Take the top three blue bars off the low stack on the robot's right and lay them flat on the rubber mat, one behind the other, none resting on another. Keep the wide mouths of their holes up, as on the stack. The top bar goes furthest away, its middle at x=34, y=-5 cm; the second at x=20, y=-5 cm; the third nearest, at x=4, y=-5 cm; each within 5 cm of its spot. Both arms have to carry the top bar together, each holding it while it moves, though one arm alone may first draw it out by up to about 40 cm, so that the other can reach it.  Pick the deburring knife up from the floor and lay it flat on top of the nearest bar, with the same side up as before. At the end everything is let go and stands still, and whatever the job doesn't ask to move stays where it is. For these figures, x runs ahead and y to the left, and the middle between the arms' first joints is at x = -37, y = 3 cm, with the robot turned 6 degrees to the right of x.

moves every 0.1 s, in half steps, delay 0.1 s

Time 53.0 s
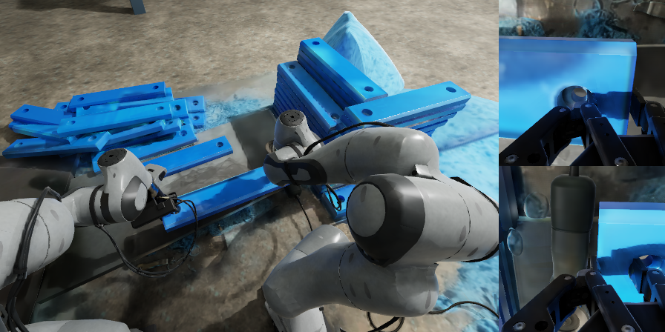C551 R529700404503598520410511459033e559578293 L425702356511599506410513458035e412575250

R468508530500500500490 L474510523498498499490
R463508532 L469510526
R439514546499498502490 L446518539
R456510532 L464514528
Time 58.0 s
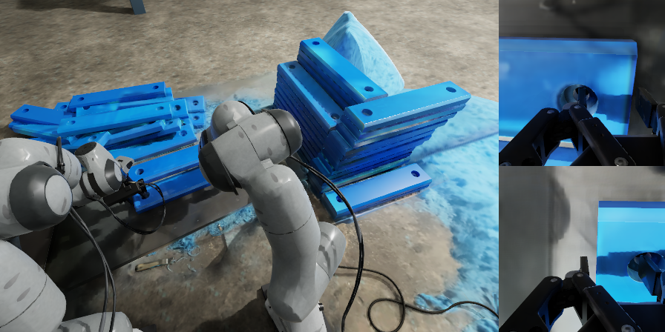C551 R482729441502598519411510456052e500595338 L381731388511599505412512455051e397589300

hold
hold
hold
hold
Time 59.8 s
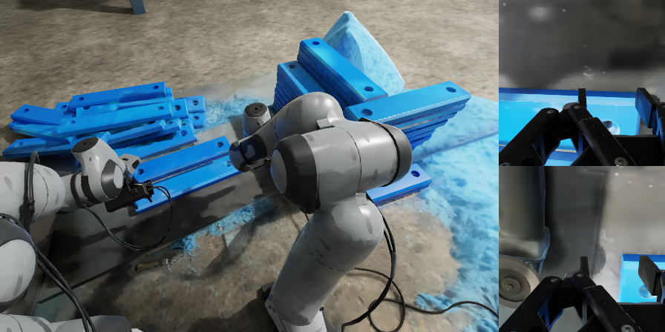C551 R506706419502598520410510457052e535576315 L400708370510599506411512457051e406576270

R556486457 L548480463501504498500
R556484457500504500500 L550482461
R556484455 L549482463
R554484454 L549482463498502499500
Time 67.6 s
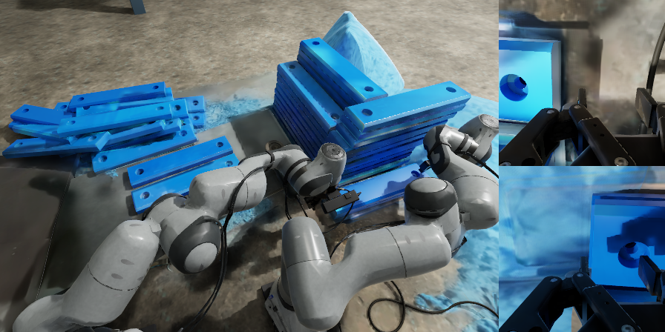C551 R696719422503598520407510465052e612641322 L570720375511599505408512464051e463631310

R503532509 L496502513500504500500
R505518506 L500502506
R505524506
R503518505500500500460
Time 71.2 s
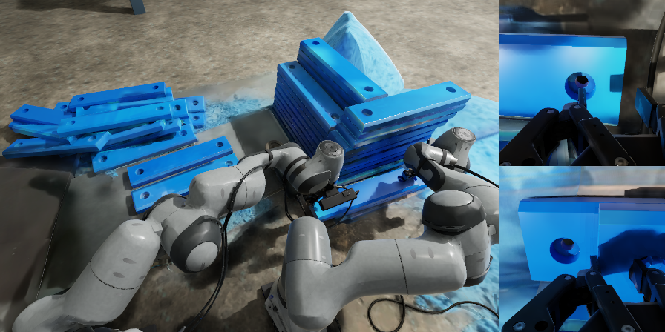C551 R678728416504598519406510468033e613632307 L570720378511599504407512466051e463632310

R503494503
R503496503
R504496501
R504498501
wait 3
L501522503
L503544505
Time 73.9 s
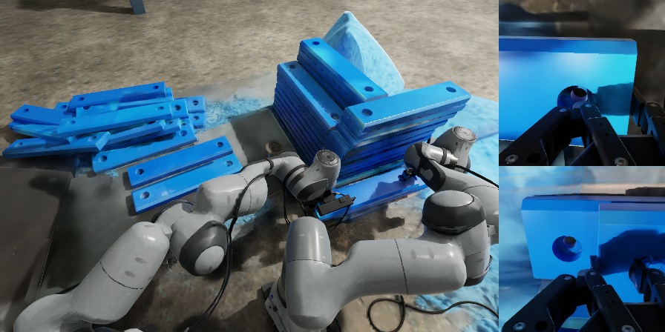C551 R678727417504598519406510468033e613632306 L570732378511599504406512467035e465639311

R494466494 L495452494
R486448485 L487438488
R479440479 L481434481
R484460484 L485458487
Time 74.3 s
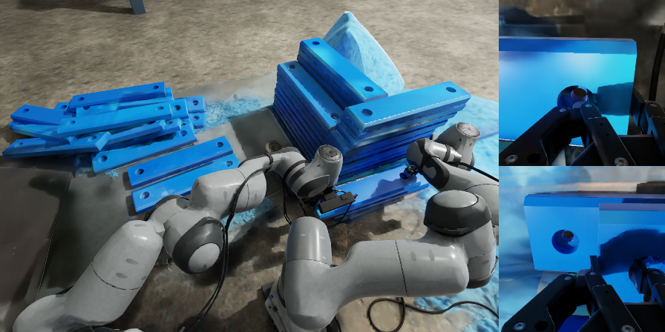C551 R677722416504598520406510468033e612629305 L569725377511599504406512467035e463634310

R494484494 L495482496
R501504503 L503502503
L503500503
R502494501 L503492503
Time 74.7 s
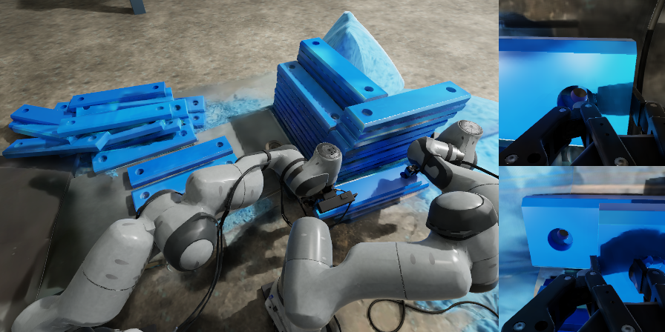C551 R675718414504598519406510468033e611625302 L567721375511599504406511467035e461628310

R502492501 L501490503
R501496498 L501492503
L500496500
hold
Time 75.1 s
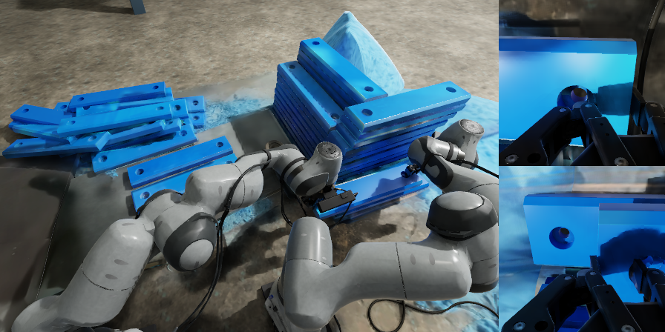C551 R675717414504598520406510468033e611625302 L568720375511599504406512467035e461627310

hold
R472492489 L474492490
R446484479 L449484475
R430480469500498500490 L431478468
R432480468 L434480464
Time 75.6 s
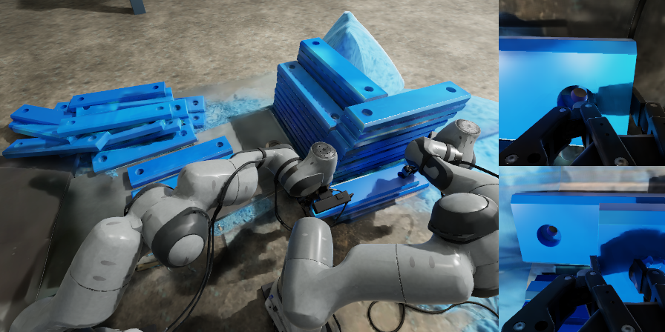C551 R669715411504598519406510468033e609621298 L561717373511599504406512467035e456619309

R438482472 L439486466
R437482474 L439486468501498498490
R435480473500498500490 L436482469
R436480471 L439482468
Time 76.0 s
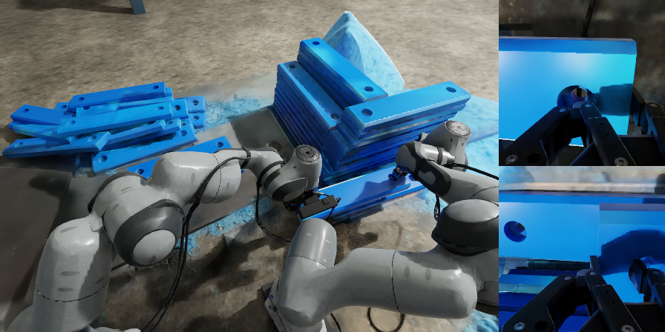C551 R655712406504598520406510466033e605613290 L548714366511599504407512466035e446605305

R438480472 L438482470
R438480472500498500490 L438482470
R435480473 L438482470500498500490
R438480472 L438482470
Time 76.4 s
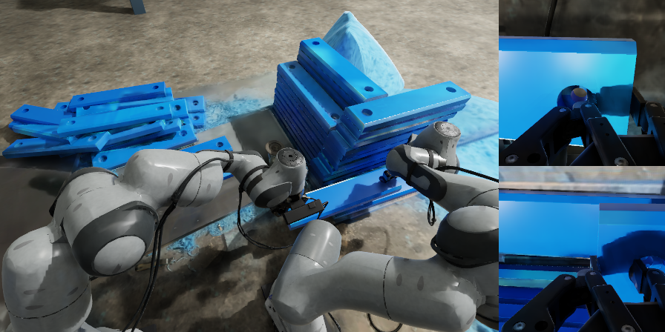C551 R642708401503598519407510466033e599606283 L535710360511599504407512465035e438594299

R438478472 L438482470
R435476473501498498490 L438482470
R437478474 L438482470
R438478472 L439482468
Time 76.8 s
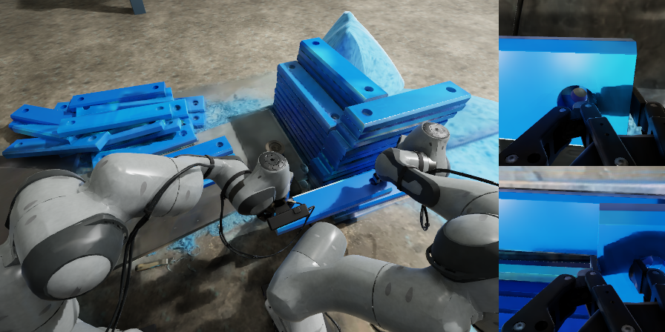C551 R631705396503598519407510465033e593601277 L524707354511599504407512464035e431587291

R438478472 L438480470501500498490
R437476474 L440480471
R437478474500498500490 L440480471
R439478474 L441480469501498498490
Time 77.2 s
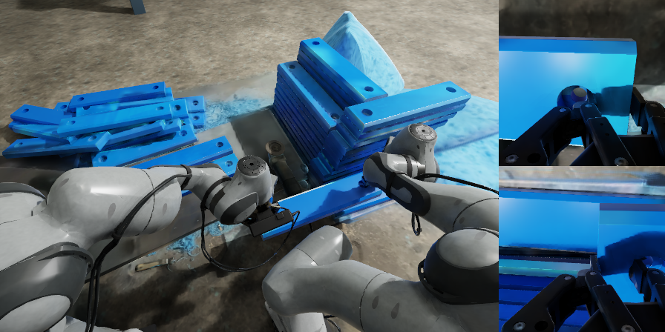C551 R616701390503598519407510464034e584597268 L510703347511599504408512464035e425579277

R439478474 L440478471
R437476474 L440478472
R440476472 L440478472
R439476474500498500490 L440478471
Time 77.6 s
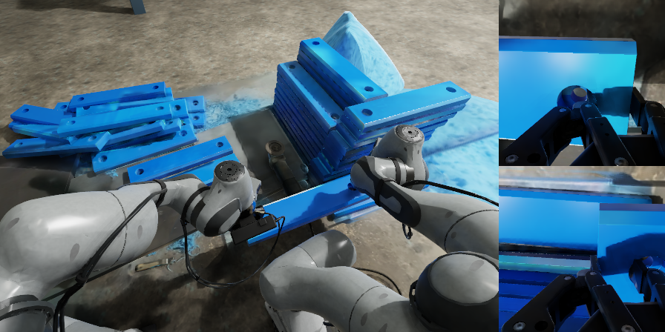C551 R603697384503598519408510463034e578597260 L497699341511599505408512463035e420576262

R437478474 L440480471
R436478476 L440480472498500499490
R436478476 L438482476
R434482483 L435486479
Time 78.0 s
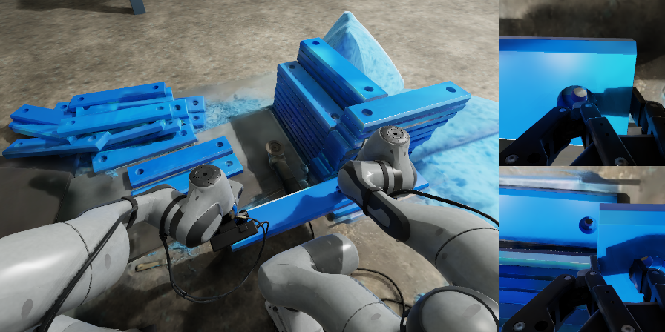C551 R591694380503598519408510462034e574599253 L486696336511599505408512462035e416575248

R431484486503498499490 L434490483501498498490
R430488490 L433490485
R430490495 L434494490
R433496500 L436496497
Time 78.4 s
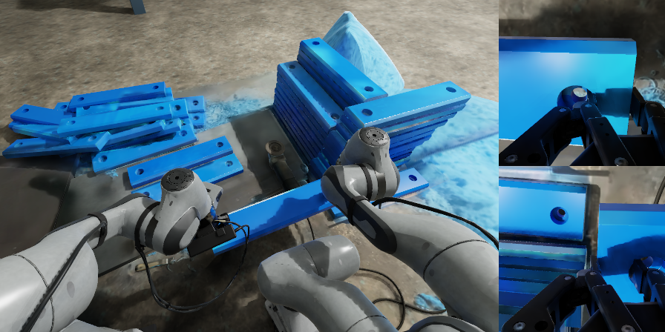C551 R575692377503598520408510461034e571602247 L470694332510599505409511461035e411577235

R433498506500498500490 L437500501499498497490
R431502514 L436502505
R431504518 L436504511
R431508520 L434508515
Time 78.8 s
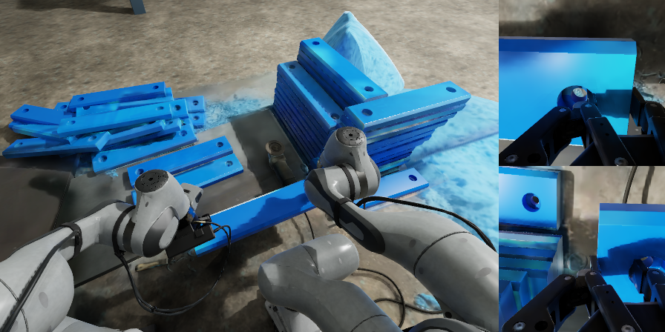C551 R563693378502598520409510460034e572602248 L458695331510599505409511460035e408579229

R460502515 L463504511
R463504518500500500490e516486535 L469506513501498498490
R457510524e518478548 L460510519
R433518533500498500490 L439518527
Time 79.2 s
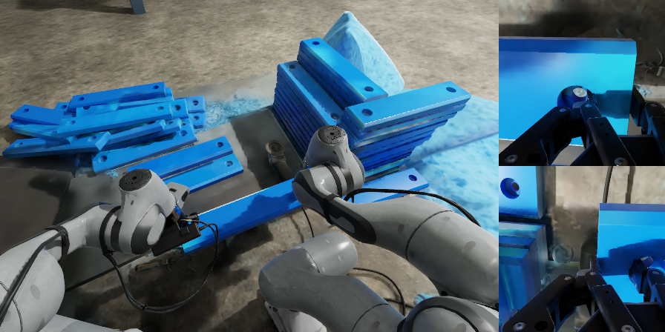C551 R553694380502598519409510459033e574598255 L448697333511599505409511459035e408579228

R459510525 L462512521
R467506523 L472508523
R461510525 L463510524503500499490
R435520534502498501490 L438520529
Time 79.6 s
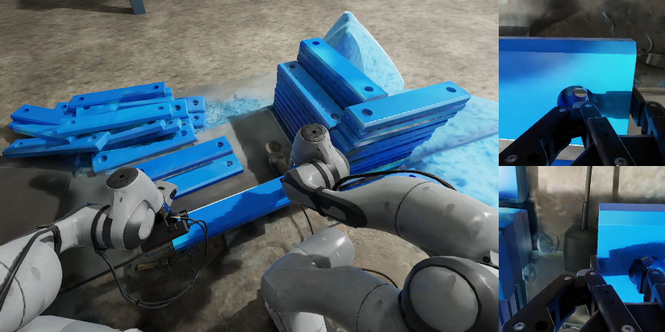C551 R541698386502598520410510458033e575591268 L438700337511599505410512458035e409578232

R456512526 L462512521
R466508521 L468508521
R461512523 L462510526500500500490
R435520534 L440520531
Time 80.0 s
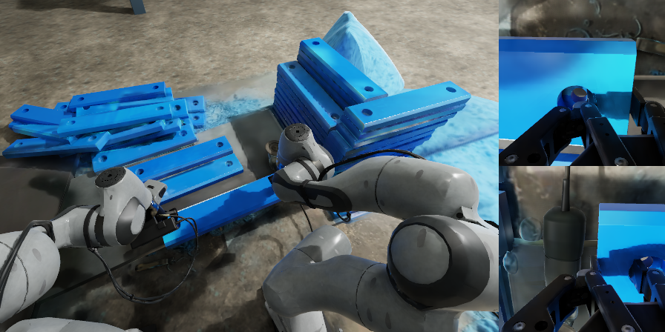C551 R533701390502598520410510458033e572586278 L430703340511599505410512458035e409577236

R458512527 L461512523
R465508525500500500490 L468508521
R459510525e475488551 L462510521501500498490
R435520534500498500490e451482577 L438522529
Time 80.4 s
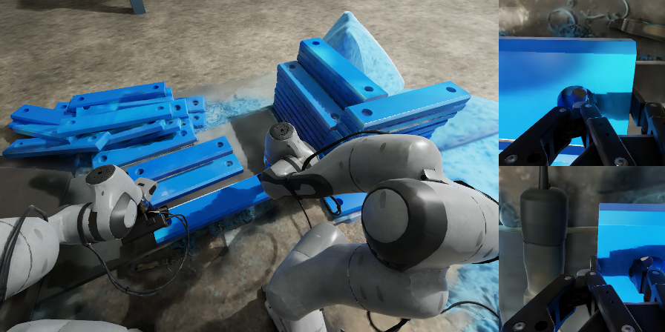C551 R522705395502598520410510457034e565580292 L419707345510599505411511457035e409575244

R456512526 L459514523
R466510523 L468510521500500500490
R459514525 L461512523
R435522534499498502490 L438522529500498500490
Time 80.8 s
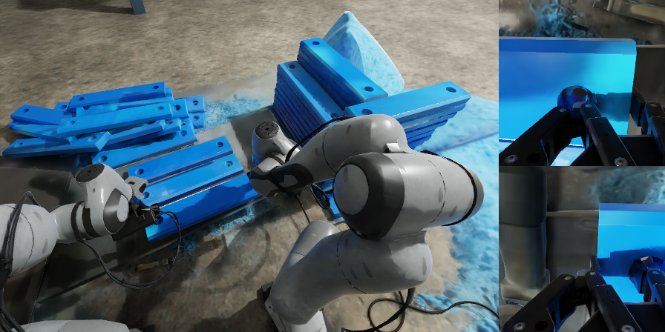C551 R512708400502598520411511456034e556577303 L410710349510599505411512456035e408575251

R454514525 L459516523
R471520520 L474522517
R469532518 L471532518
R460534521 L463536518
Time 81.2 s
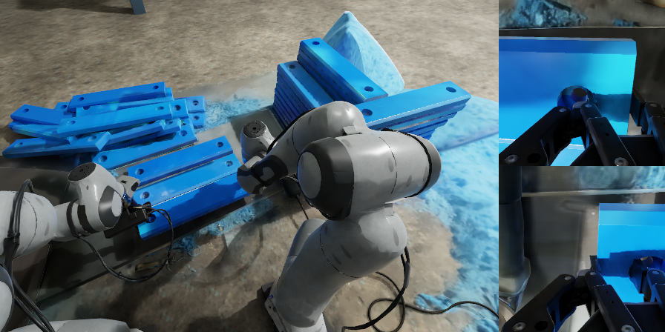C551 R504712404501598520411510455034e545576311 L403714352510599505411511455035e407574258

R469536518 L472538516
R490532512 L492534512
R493536508 L495538509
R490530505 L492534506
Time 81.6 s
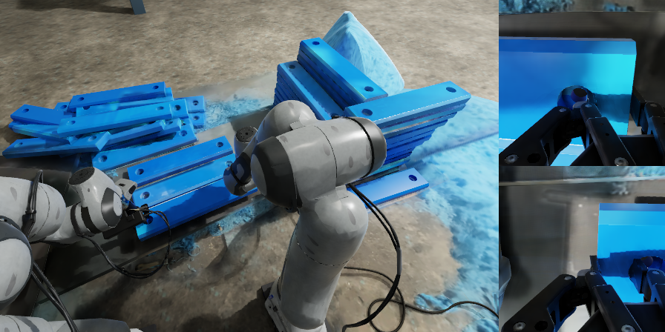C551 R499720407501598520411510455034e527577317 L397722354510599505411511455035e405576269

R492522504 L494522505
R499516504 L501518504
R499514504 L501516504
R497510503 L499512504
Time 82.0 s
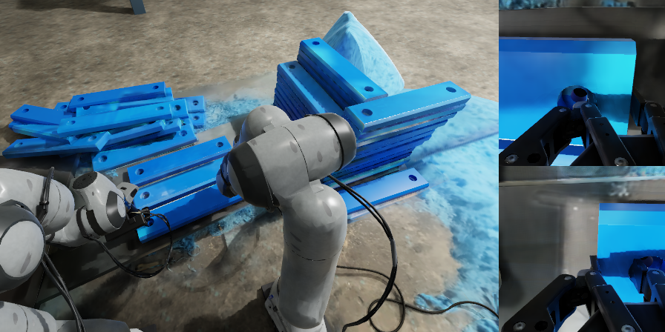C551 R497726407502598520411511455033e517580320 L396728355510599505411511455035e405577276

R497508503 L499510504
R499510502 L501512503
R499508502 L501512503
R499506502 L501508504
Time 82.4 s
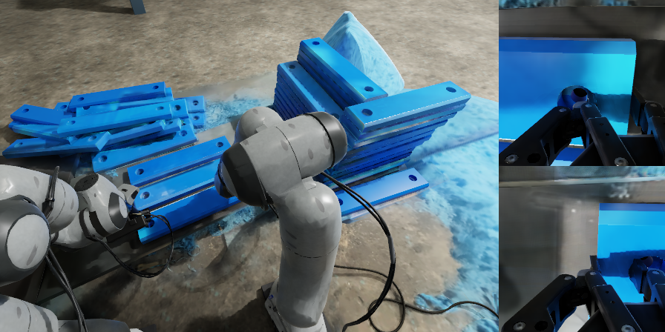C551 R497728408502598520411511455033e514581322 L396730355510599505411511455035e405578279

R499502504 L499506504
L499504502
hold
hold
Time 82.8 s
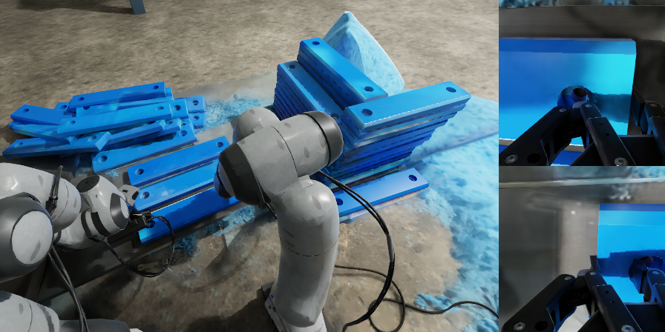C551 R497730408502598520411511455033e513582323 L396732355510599505411512455035e405578280

hold
hold
hold
hold
hold
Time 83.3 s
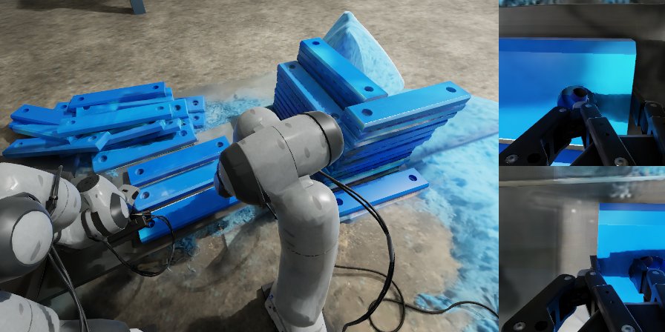C551 R497730408501598520411510455033e513582323 L396732355510599506411512455035e405578280

hold
R498500499500498500519 L500502500500498500517
R498500499500498500519 L500502500500498500517
R500500500500498500519 L500500500500500500517
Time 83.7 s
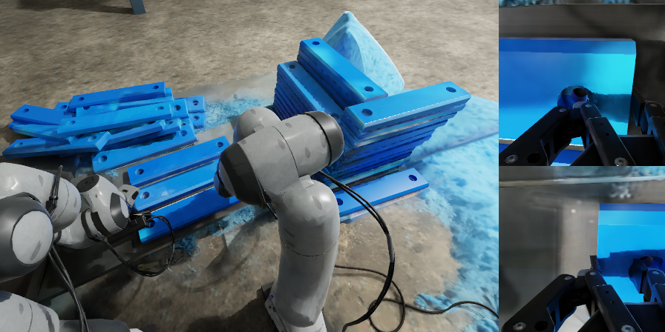C551 R497729408501598520411510455037e514582323 L396732355511599506411512455038e405578280

R502504494499500497512 L501502498500500500510
R502506494 L499504496
R501504498
R503504499
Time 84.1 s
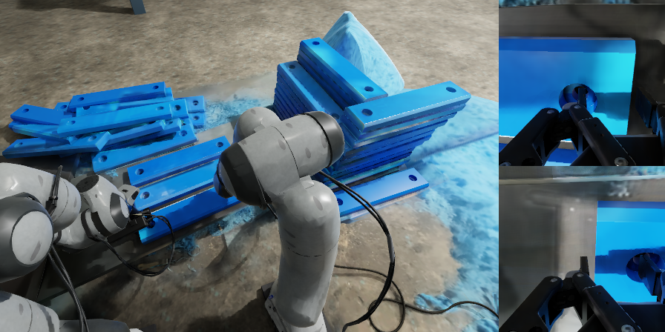C551 R497729408501598520412511455052e514582322 L396732355511599506411512455051e405578280

R502500501
hold
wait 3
R499478496 L498478499
R499458491 L496456499
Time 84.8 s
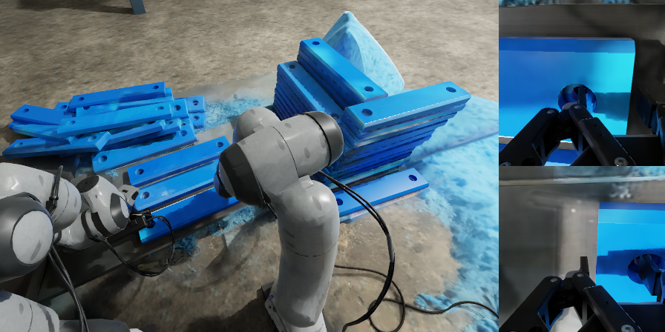C551 R497729408502598520412511455052e515581322 L396731355510599506411512455051e405578279

R487430469 L490438491
R483418455 L485440483
R468438444496488499495e656484470 L479452481
R459454439497476497495e615494476 L478456483
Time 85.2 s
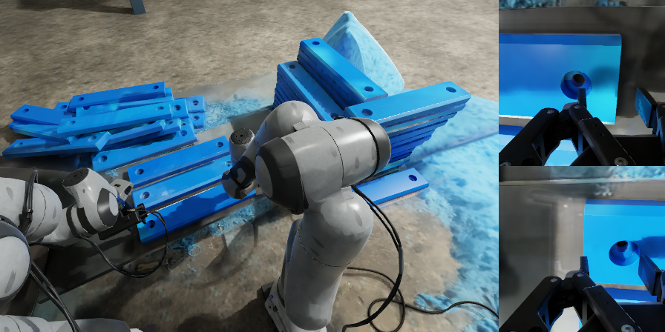C551 R494718403501598520413510452052e531577316 L394721354511599506411512455051e405576268

R468478456499480497500 L483468486
R463502463497482497500 L480474485
R454504460497478497500 L476478484
R450504453496478499500 L469474484497500501500
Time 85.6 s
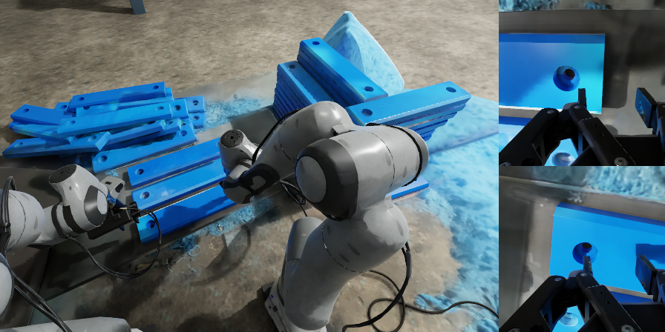C551 R485714393500598518422511439047e544576313 L390714351511599506412512455051e405575260

R452504451496478499500 L470476482
R452502451496476499500 L466480483497502503500
R450502453496478499500 L466484483
R452502453494478498500 L466484483
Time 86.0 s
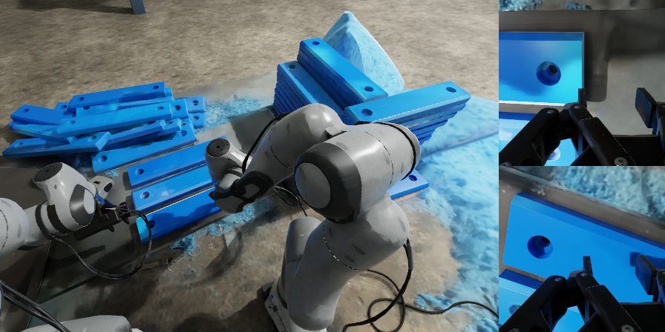C551 R475715384498599516433511426047e542576313 L383710348509599505411511455051e405574255

R452502453494476498500 L466484483
R452502453494478498500 L464484482499502502500
R451504455497478497500 L466482483
R451504455497476497500 L466482481497500503500
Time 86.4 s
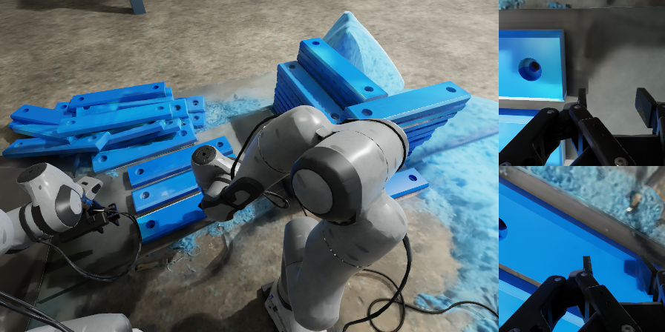C551 R465715374497599513447509416047e539576314 L376707345509600505411510456051e405575251

R453504456497478497500 L466484481
R453504458497478497500 L466484483
R451504457497476497500 L466484483499502502500
R449504455494478498500 L464484482
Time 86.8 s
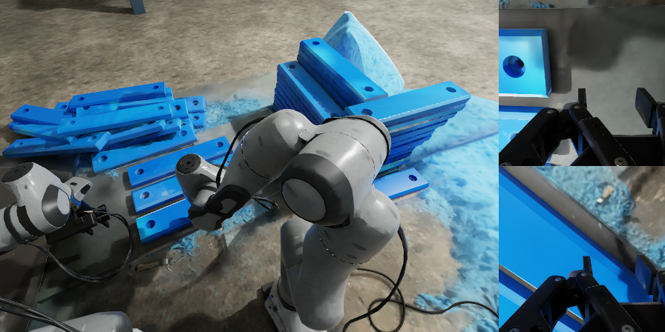C551 R455716364497599511463509407047e534576313 L369704342507600504411508456051e405575248

R451504455494478498500 L467484483497502501500
R451502455497476497500 L466484483
R453502456497478497500 L466484483497502503500
R451504455497478497500 L466484481
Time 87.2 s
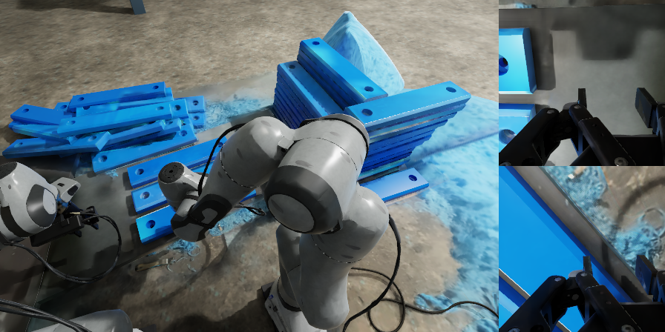C551 R444717355497600508480507402047e526576311 L362702339506600503410507457051e405575246

R451504457495476496500 L466484481
R451504455495478496500 L464484482
R449504455495478496500 L464484482499500502500
R449504455496476499500 L468484481499502504500
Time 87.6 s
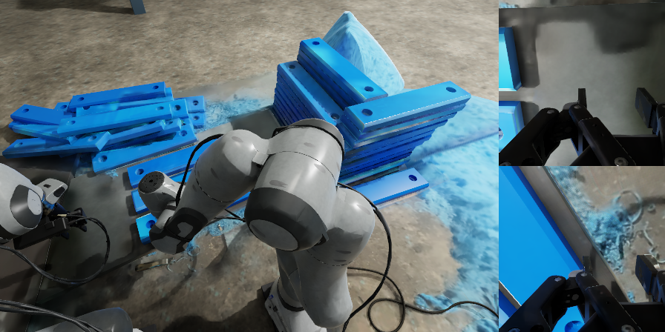C551 R434718345498600505497505400047e517577306 L355699336505600503410506457051e405575245

R452504453496478499500 L468484481
R452506453495478496500 L466484481
R451508455495476496500 L464482482497500501500
R452506460494478498500 L466484481
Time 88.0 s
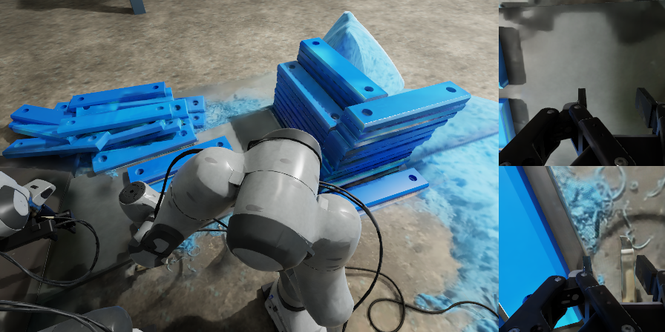C551 R426719337499600503512503401047e510579301 L349696334504600503410504458051e406575244

R454520458496482499500e458516487 L460482479497502503500
R458528461496486499500 L455482477
R471522478499492497500 L467486483
R476524482 L473488485
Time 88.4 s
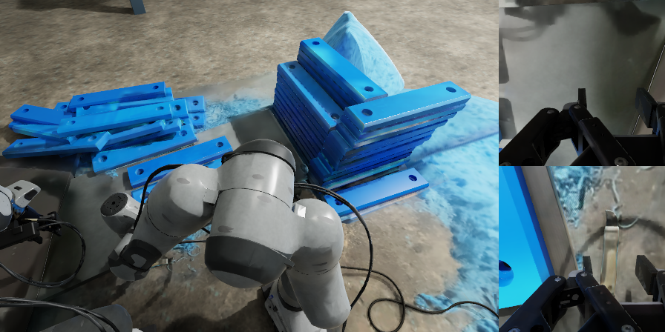C551 R415723328500600501526501403047e501582297 L340692330502600502409502458051e405575243

R478524483 L473488487497502501500
R476532482 L464486482
R484520491 L481492488
R490512493 L486496491
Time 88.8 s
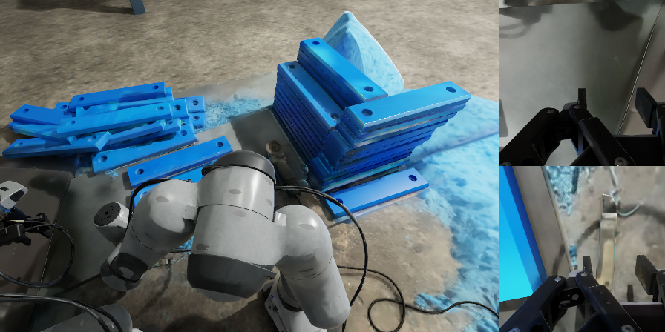C551 R411728325501600501527501404047e494586294 L335690327502600501409502459051e405575243

R492512493 L486494491499500502500
R488518490 L480492490
R490518493 L487494489
R491512495 L488494492
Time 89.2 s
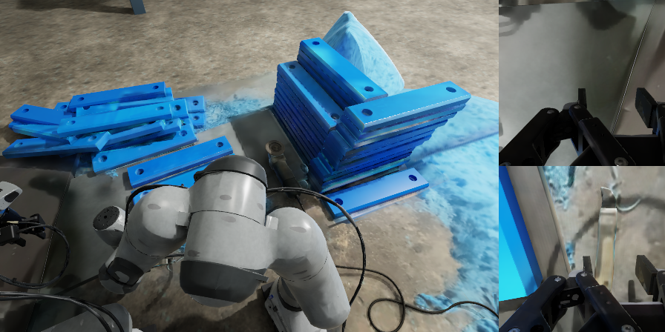C551 R410731324501600501527501404047e492587293 L332689326501600501409501459051e405575243

R491510495 L488494492497500501500
R491512495 L488494492
R492512493 L490496493
R495506496 L492496493
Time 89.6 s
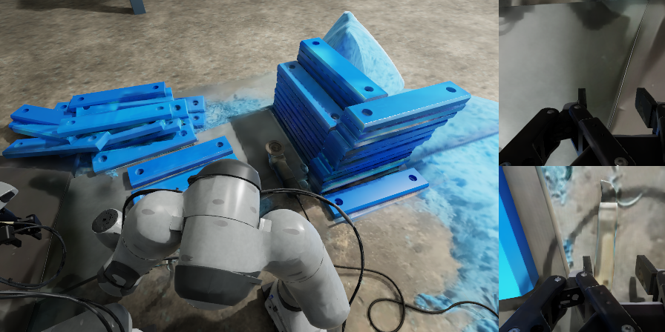C551 R408733323501600501527501404047e489589293 L330688325500600501409501459051e405575243

L495498494
hold
hold
hold
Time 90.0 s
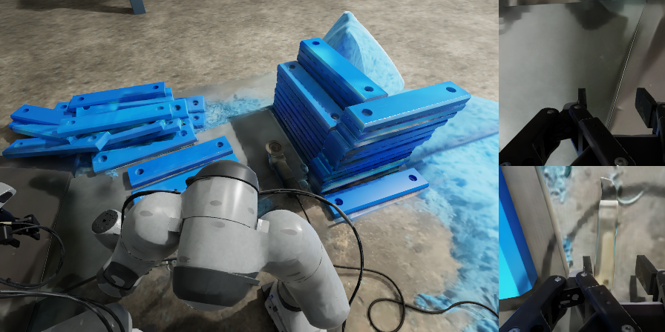C551 R408734323501600501527501404047e489590292 L329688325500600501409500459051e405575243

hold
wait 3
R501514503500502500493
R503530505500502500493
R502538507500502500495
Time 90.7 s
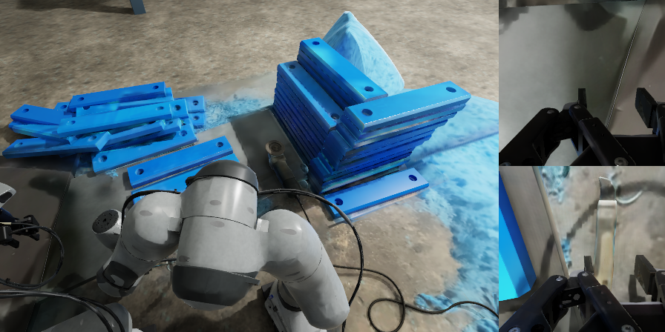C551 R408734322501600500526500404045e488590293 L329688325500600500409500459051e405575243

R498534506
R495520503
R497516503
R497510501499500502460
